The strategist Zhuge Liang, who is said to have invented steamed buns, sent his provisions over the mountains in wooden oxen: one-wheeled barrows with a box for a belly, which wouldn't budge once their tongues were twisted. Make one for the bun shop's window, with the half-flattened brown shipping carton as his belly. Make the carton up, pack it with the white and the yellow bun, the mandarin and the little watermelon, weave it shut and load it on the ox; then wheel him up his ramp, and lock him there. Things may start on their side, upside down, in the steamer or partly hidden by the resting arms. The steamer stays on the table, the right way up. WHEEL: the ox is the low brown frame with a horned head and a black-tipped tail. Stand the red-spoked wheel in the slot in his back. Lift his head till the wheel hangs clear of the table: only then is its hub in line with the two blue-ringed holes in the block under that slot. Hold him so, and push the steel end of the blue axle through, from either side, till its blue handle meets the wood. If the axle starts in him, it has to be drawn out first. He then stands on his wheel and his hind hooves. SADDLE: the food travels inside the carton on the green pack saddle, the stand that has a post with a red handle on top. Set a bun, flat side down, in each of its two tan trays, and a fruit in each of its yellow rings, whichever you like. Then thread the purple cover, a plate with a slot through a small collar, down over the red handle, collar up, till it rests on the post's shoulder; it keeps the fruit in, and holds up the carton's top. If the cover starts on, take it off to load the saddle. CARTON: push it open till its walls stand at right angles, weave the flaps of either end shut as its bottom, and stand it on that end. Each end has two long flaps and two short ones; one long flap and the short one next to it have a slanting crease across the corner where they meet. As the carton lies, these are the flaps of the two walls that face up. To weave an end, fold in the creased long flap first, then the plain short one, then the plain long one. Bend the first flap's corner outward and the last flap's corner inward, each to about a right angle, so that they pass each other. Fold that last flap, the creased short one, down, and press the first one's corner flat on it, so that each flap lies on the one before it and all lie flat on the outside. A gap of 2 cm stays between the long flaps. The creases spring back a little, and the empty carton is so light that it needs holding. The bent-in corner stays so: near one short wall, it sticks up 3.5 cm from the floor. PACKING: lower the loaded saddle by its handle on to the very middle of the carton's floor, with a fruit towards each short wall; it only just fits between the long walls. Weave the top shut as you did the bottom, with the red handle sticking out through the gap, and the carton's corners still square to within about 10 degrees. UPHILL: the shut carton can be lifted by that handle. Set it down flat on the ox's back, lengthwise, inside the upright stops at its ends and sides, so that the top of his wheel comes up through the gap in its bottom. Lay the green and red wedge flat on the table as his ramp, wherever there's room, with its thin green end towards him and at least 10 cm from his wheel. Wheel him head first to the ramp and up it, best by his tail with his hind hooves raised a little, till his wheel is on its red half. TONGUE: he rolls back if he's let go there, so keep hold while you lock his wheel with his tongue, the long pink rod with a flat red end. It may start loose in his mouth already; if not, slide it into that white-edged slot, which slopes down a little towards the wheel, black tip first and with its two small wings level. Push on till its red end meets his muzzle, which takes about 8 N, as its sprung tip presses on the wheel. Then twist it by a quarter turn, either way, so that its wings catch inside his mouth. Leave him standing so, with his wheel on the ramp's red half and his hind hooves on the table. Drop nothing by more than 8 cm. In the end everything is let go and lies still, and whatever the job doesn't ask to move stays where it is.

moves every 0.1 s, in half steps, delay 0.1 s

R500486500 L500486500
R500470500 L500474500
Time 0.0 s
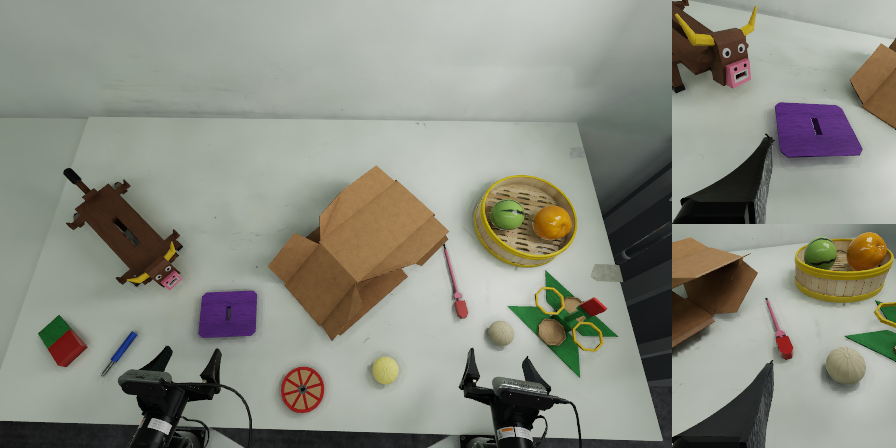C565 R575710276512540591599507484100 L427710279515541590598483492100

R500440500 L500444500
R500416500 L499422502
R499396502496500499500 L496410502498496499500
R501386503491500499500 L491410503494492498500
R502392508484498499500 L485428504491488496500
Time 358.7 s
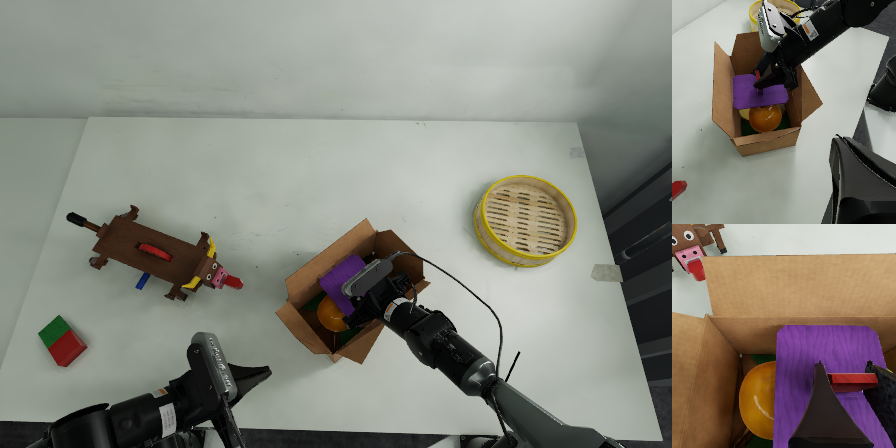C565 R506700309452567557577501564030 L473660263571561536547498412000

R497500505504486498490
R497500505503484499490
R496500502504480498490
R496500499503476499490
R494500498501470498490
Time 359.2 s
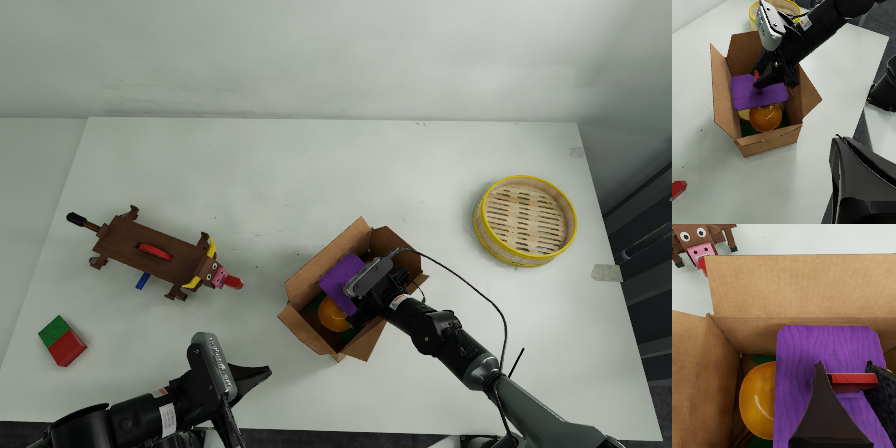C565 R506700310447566553571500571030 L473660263571561536547498412000

R492500497502464497490
R491500496501460498490
R490500493504458498490
R491500492504454498490
R488500489504452498490
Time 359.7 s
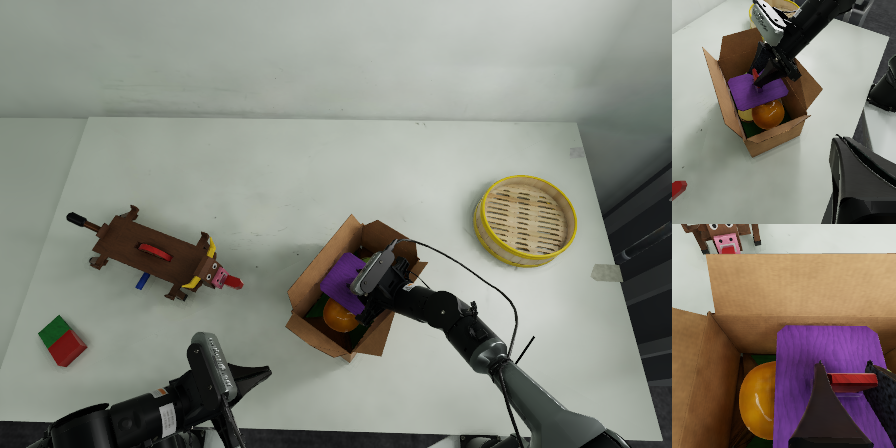C565 R506700311437566542555500583030 L473660263571561536547498412000

R489500488504452498490
R489502485504452498490
R490502483504452498490
R490502483504450498490
R491502482504450498490
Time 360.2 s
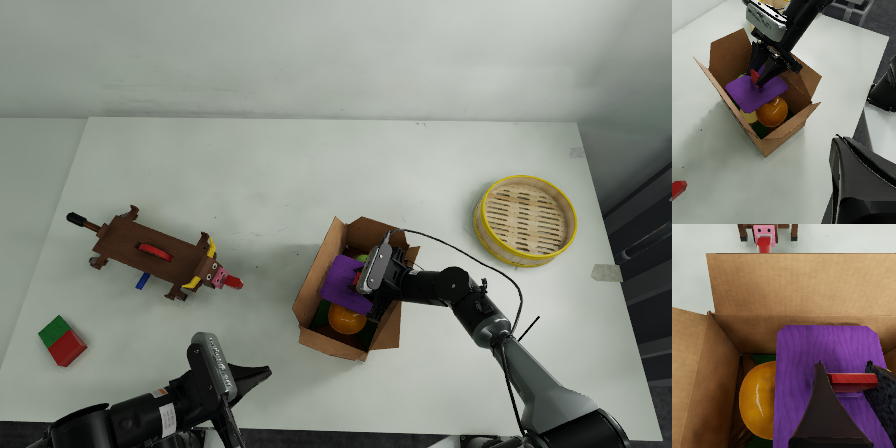C565 R505700310429566525533500595030 L473660263571561536547498412000

R493502483504450498490
R494502481504452498490
R495502482504450498490
R495502482504452498490
R498502482503454499490
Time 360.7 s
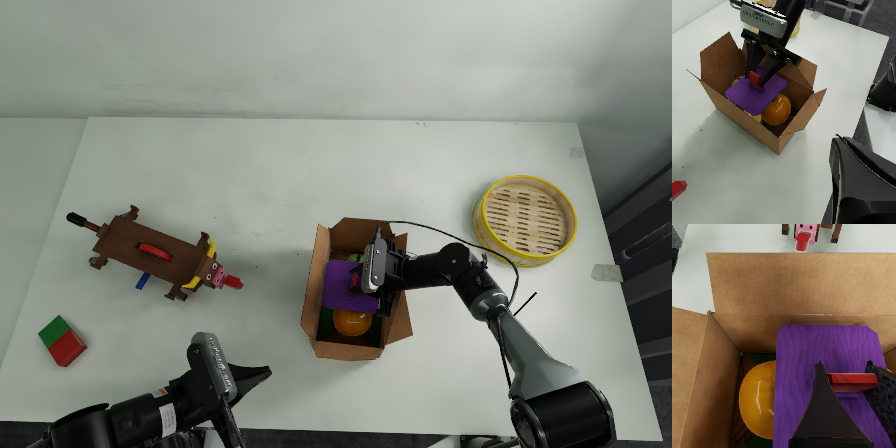C565 R505700310425566505507500600030 L473660263571561536547498412000

R500502483503462499490
R499502484503468499490
R497502486503478499490
R499504487503484499490
R499504487504486501490
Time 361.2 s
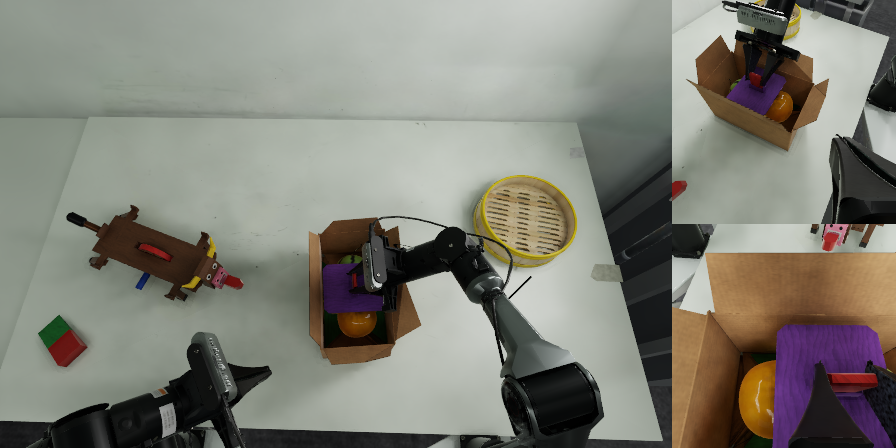C565 R505700309426567496494500600030 L473660263571561536547498412000

R498502489504486501490
R498504489504486501490
R499504487503488499490
R499502487503488499490
R498502489503488499490
R498504489503488499490
R498502489504488501490
R500502490503488502490
R500504490503488499490
R499504487503488499490
R498502489503488499490
R498502489503488499490
R498504489503488499490
R498502489503488499490
R500502490504488501527
R500502490502488501527
R498502489502488501522
R497498491501492503500
R495494494502494504500
